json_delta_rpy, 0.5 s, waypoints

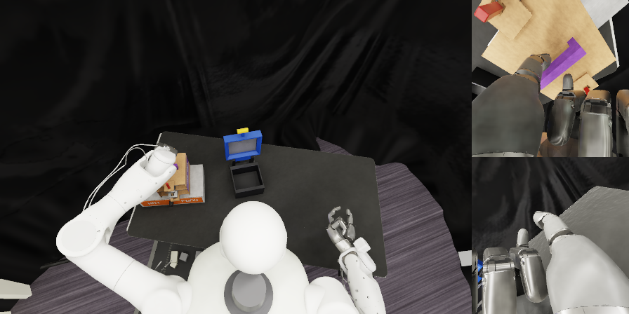R 348 -407 191, 91 -34 26, -37 -92 10, 22, tips -40 -82 201, -38 -112 199, -23 -72 106, -6 -78 95, 15 -80 89. L 509 332 249, -3 31 -95, 100 10 -1, 31, tips -46 78 199, -43 120 199, -18 76 104, 0 81 93, 21 83 87. Camera 10 32 1243, 48 1 -88, 2 -100 0

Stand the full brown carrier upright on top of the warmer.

{"right": {"position": {"x": 0.4, "y": 0.3, "z": 0.8}, "rotation": {"roll": -0.1, "pitch": 0.2, "yaw": 0.2}, "grip": 0.26, "thumb": {"thumb_x": 0.4, "thumb_y": -0.9, "thumb_z": -0.3}, "index": {"index_x": 0.3, "index_y": 1.0, "index_z": -0.4}}, "left": {"position": {"x": -3.7, "y": 6.3, "z": 47.4}, "rotation": {"roll": 0.1, "pitch": -0.1, "yaw": 0.0}, "grip": 0.37, "middle": {"middle_x": 0.0, "middle_y": 0.0, "middle_z": 0.1}, "ring": {"ring_x": 0.0, "ring_y": -0.1, "ring_z": 0.1}, "little": {"little_x": 0.0, "little_y": -0.1, "little_z": 0.1}}}
